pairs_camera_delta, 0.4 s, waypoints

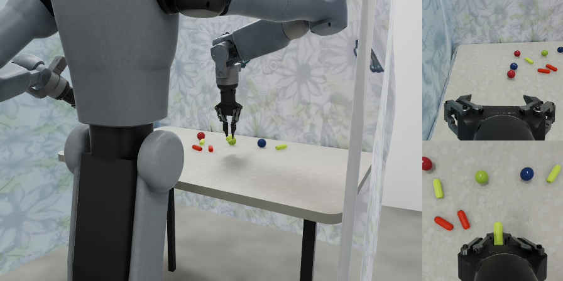R 65 -15 1282, 6 93 37, 93 8 -36, 17. L -375 -85 1295, 55 42 73, 76 13 -64, 103. Camera 350, 0 -97 -23

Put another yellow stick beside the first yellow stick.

R: position x=+159 y=-16 z=+44 rotation rx=+0.3 ry=-17.4 rz=-4.1 grip=-14
